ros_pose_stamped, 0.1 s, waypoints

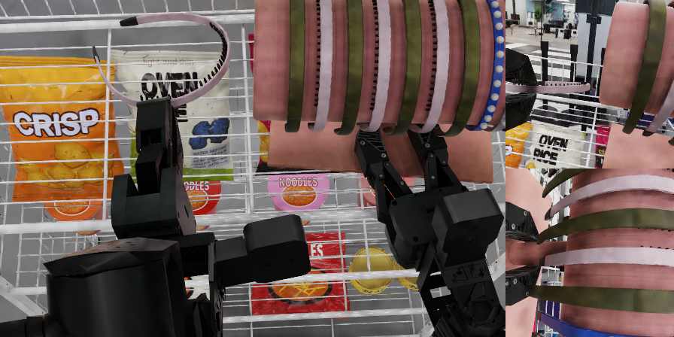R 589 -132 32, 97 19 -18, 19 -98 0, 26. L 566 100 95, 93 2 -36, -36 -15 -92, 7. Camera 230 19 772, 37 -1 -93, -2 -100 0
right_pose: {position: {x: 0.5889, y: -0.1317, z: 0.0318}, orientation: {x: -0.763, y: -0.074, z: -0.639, w: 0.062}}
right_gripper: {position: 0.0257}
left_pose: {position: {x: 0.5656, y: 0.1001, z: 0.0952}, orientation: {x: -0.630, y: 0.533, z: -0.422, w: 0.375}}
left_gripper: {position: 0.0073}

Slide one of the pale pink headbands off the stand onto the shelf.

right_pose: {position: {x: 0.5883, y: -0.1317, z: 0.0318}, orientation: {x: -0.761, y: -0.073, z: -0.642, w: 0.062}}
right_gripper: {position: 0.0000}
left_pose: {position: {x: 0.5667, y: 0.0974, z: 0.0791}, orientation: {x: -0.606, y: 0.554, z: -0.412, w: 0.395}}
left_gripper: {position: 0.0000}
